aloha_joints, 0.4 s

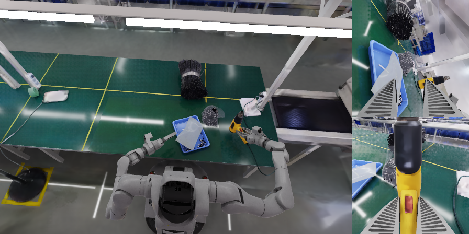R joints -91 -68 16 -85 45 -17 47, 551 -446 137, 68 46 -57, 56 -83 1, 38. L joints 96 17 -13 -119 -87 54 -4, 457 62 158, 65 -73 -19, -12 -35 93, 62. Camera -175 7 1374, 55 3 -84, 8 -100 1
[1.671, 0.296, -0.235, -2.083, -1.524, 0.934, -0.073, 0.51, -1.582, -1.189, 0.277, -1.477, 0.783, -0.290, 0.817, 0.32]

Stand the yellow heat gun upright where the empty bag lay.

[1.673, 0.317, -0.202, -2.166, -1.378, 0.867, -0.105, 0.61, -1.782, -1.146, 0.476, -1.689, 0.774, -0.371, 0.799, 0.10]
